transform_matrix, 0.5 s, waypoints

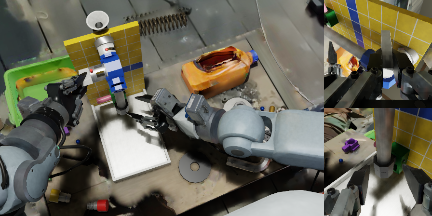R 462 -48 114, 66 57 -49, 65 -76 1, 46. L 486 38 291, 66 -54 -52, 60 -4 80, 12. Camera 100 30 984, 35 -15 -92, -39 -92 0
right matrix: 0.369 0.650 0.664 0.462 0.322 -0.760 0.565 -0.048 0.872 0.005 -0.490 0.114; gripper: 0.046
left matrix: 0.456 0.598 0.659 0.486 0.839 -0.042 -0.543 0.038 -0.297 0.801 -0.521 0.291; gripper: 0.012

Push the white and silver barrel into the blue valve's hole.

right matrix: 0.369 0.651 0.663 0.462 0.322 -0.759 0.566 -0.048 0.872 0.004 -0.490 0.114
left matrix: 0.458 0.597 0.658 0.484 0.837 -0.042 -0.545 0.017 -0.298 0.801 -0.519 0.291; gripper: 0.000
